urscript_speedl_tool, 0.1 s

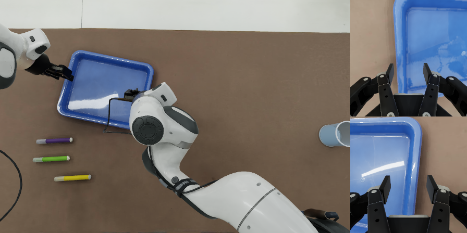R -93 797 208, -13 87 48, 97 20 -10, 57. L -388 800 264, 23 97 -5, 95 -23 -19, 57. Camera 865, 2 99 15, 100 -2 0

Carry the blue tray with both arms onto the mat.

speedl(in_tool([-0.051, 0.005, 0.068, 0.00, 0.00, 0.00]), a=5) # right
rq_move(90) # right
speedl(in_tool([-0.007, -0.029, 0.080, 0.00, 0.00, 0.00]), a=5) # left
rq_move(90) # left
